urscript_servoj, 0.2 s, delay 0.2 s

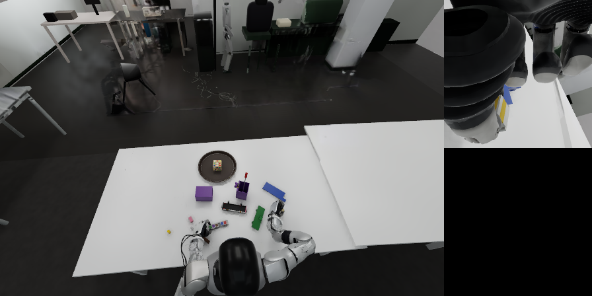R joints -32 -69 89 -11 -85 61 52, 291 -303 38, 6 -79 -61, -100 -8 1, 18, tips -6 -84 130, -7 -115 130, 4 -79 86, 19 -84 84, 33 -87 74. L joints 25 24 -22 -36 49 33 -20, 229 108 18, 16 -56 -81, 97 23 3, 19, tips -10 82 132, -13 113 133, -1 79 85, 14 83 83, 28 83 77. Camera -73 42 1062, 64 -2 -77, -6 -100 -2
servoj([-0.5609, -1.1963, 1.5592, -0.1902, -1.4893, 1.0579, 0.9029]) # right
rq_move(202) # right
set_thumb([-0.006, -0.084, 0.130]) # right
set_index([-0.007, -0.115, 0.130]) # right
set_middle([0.004, -0.079, 0.086]) # right
set_ring([0.019, -0.084, 0.084]) # right
set_little([0.033, -0.087, 0.074]) # right
servoj([0.4439, 0.4105, -0.3796, -0.6324, 0.8552, 0.5787, -0.3539]) # left
rq_move(200) # left
set_thumb([-0.010, 0.082, 0.132]) # left
set_index([-0.013, 0.113, 0.133]) # left
set_middle([-0.001, 0.079, 0.085]) # left
set_ring([0.014, 0.083, 0.083]) # left
set_little([0.028, 0.083, 0.077]) # left

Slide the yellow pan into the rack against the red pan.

servoj([-0.5889, -1.2889, 1.4461, -0.5537, -1.2239, 1.0251, 0.8547]) # right
rq_move(255) # right
rq_move(255) # left
set_thumb([-0.010, 0.081, 0.133]) # left
set_index([-0.013, 0.112, 0.133]) # left
